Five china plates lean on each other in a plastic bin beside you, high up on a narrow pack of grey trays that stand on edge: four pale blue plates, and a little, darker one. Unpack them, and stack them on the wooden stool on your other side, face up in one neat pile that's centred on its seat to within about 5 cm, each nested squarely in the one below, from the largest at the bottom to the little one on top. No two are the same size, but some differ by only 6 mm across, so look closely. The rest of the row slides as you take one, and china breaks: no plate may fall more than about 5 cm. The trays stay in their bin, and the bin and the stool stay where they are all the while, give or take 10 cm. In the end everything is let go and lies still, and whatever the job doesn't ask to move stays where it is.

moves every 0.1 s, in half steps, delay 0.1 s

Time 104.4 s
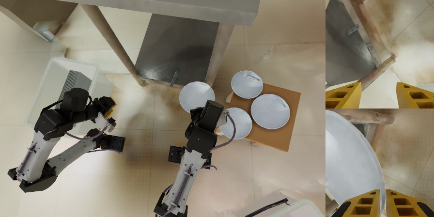C575 R516685287501586550510550414004 L422675294545582536437557448036

R582486492496526494497
R584484492498526494497
R586482494500524496497
R586480494502524496497
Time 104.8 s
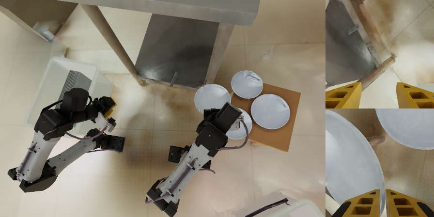C575 R530686284510589545495546411004 L422675294545582536437557448036

R586478496504522496497
R586476500506520494497
R588476500508518494497
R588480498508518496497
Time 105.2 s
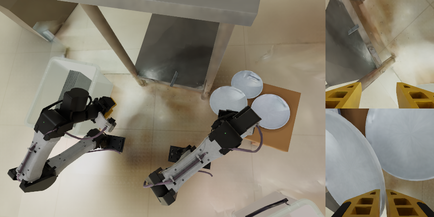C575 R543685282518589543483545413004 L422675294545582536437557448036

R588480498510518498497
R590480498510516498497
R590482498512516497497
R590484498514516497497
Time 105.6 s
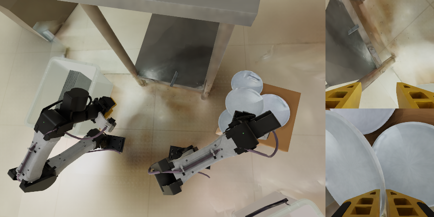C575 R555684280522588542475547416004 L422675294545582536437557448036

R588488498514516499497
R588490498516514501497
R586492498518512501497
R562492501516508501497
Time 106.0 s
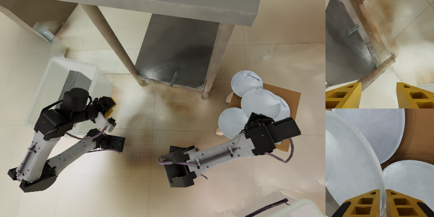C575 R571685278526586544465551422004 L422675294545582536437557448036

R552496506514506501497
R548498506514506499497
R550500504514506499497
R538498502512506501497
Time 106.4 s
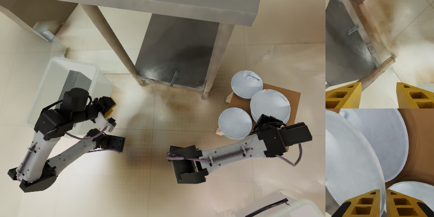C575 R577687277527584547462554425004 L422675294545582536437557448036

R530500505510504500497
R526500507510502498497
R524504505510502500497
R518512503508504504497
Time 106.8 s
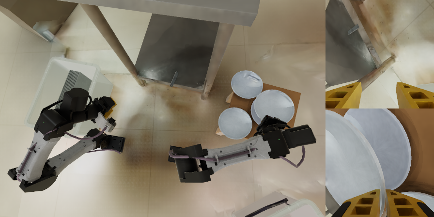C575 R580688277528582549462557427004 L422675294545582536437557448036

R516518503506504504497
R512520503506502504497
R508526502506504508497
R504526500506504510497
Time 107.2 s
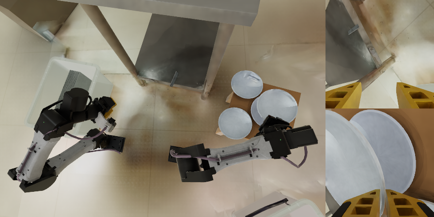C575 R583688277530581550463558428004 L422675294545582536437557448036

R502522500504504508497
R502516500504502508497
R502514500504502508497
R502514502504502506497
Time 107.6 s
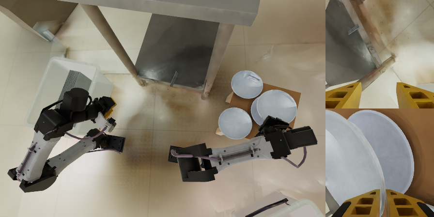C575 R583690277529582550462558428004 L422675294545582536437557448036

R502512502504502506497
R500510502504502506497
R500508500504502504497
R500504500
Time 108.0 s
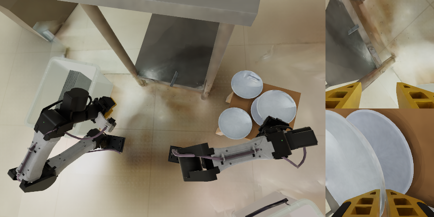C575 R583691277528581551460558429004 L422675294545582536437557448036

hold
hold
hold
hold
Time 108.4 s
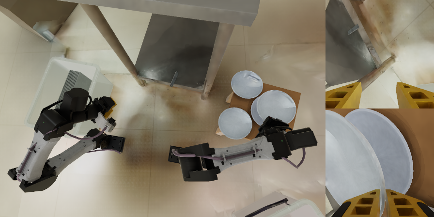C575 R583691277527581552460559430004 L422675294545582536437557448036

R500512500494500502497
R500522498488498505497
R500530498488498505497
R500532496488498503497
R498528496490498500497
R500528498492498498497
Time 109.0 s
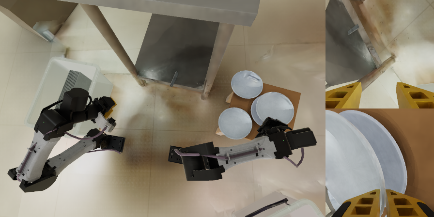C575 R583695277525583550457556429004 L422675294545582536437557448036

R498518500492496498497
R498512500492496498497
R498506500492496498517
R498504500494496498517
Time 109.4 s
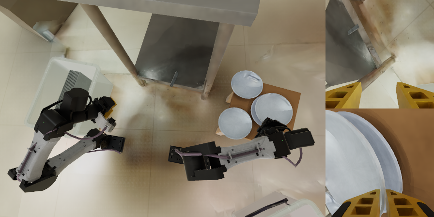C575 R583697277525583549457555428008 L422675294545582536437557448036

R498504502494496498512
R498504502494496498500
R498504502494496498500
R498504500
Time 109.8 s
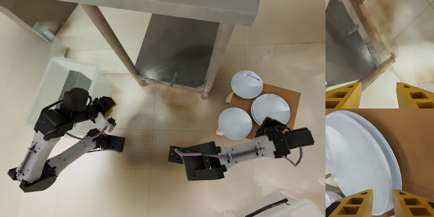C575 R583698277525584548458554427019 L422675294545582536437557448036

R494482490
R489460480
R487438473
R495418470503500488500
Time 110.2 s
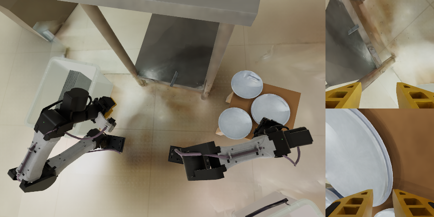C575 R579697275519587546457550425019 L422675294545582536437557448036

R484418463505500484506
R470428461507500484506
R454446462509498486508
R440464463510496490506
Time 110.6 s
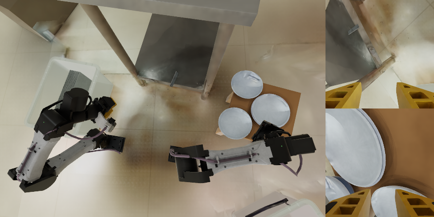C575 R575688269524585547459553425027 L422675294545582536437557448036

R424486464508496496507
R420498466508496498500
R420498468508498498500
R420498470508500496500
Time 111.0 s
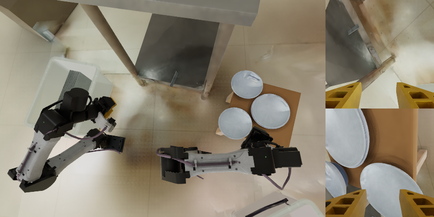C575 R564687264524584548460554426034 L422675294545582536437557448036

R421502472508502494500
R427504475506502494500
R449502486506502494500
R460508494506500494500
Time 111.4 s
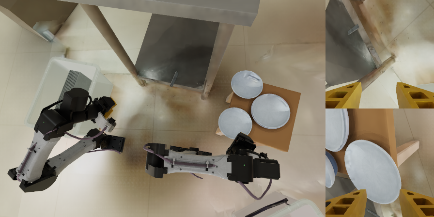C575 R550688258527583549460556427034 L422675294545582536437557448036

R462516498506502498500
R460518500506504498500
R472510501506504498500
R482512505506502500500
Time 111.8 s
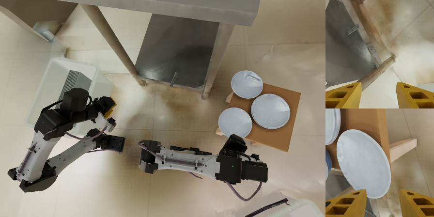C575 R545690257528582549461557428034 L422675294545582536437557448036

R488514507506502502500
R490518508506502502500
R494514510506504498500
R494514510506504500500
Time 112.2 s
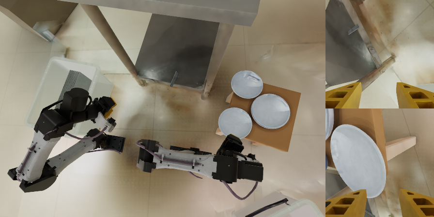C575 R544693258528582549461557428034 L422675294545582536437557448036

R491514512506504502500
R492512510506504502500
R494506508504506502500
R496502506504504502500
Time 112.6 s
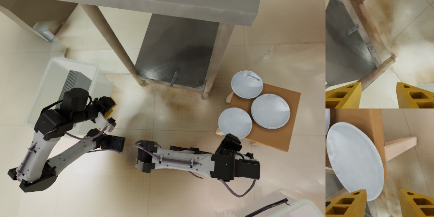C575 R544695259528582550461557428034 L422675294545582536437557448036

R496502504504504502500
R496502502504504502500
R496502502504504502500
hold
